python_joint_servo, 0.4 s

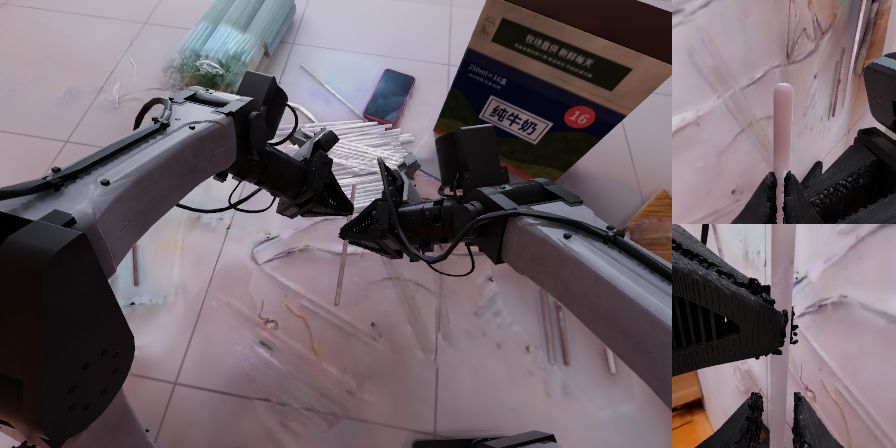R joints 9 91 57 -31 -51 31, 311 -38 126, 14 80 -58, -12 -57 -81, 18. L joints -17 118 91 -55 54 -12, 355 -33 126, -17 -80 -58, -9 -57 82, 6. Camera 119 -1 570, 43 -3 -90, -3 -100 2
right.servo_j([0.159, 1.588, 0.987, -0.546, -0.884, 0.545])
right.gripper.move(0.018)
left.servo_j([-0.298, 2.051, 1.596, -0.960, 0.943, -0.214])
left.gripper.move(0.006)

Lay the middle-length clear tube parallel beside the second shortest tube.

right.servo_j([0.159, 1.590, 0.987, -0.547, -0.883, 0.545])
right.gripper.move(0.001)
left.servo_j([-0.298, 2.050, 1.595, -0.959, 0.942, -0.214])
left.gripper.move(0.004)
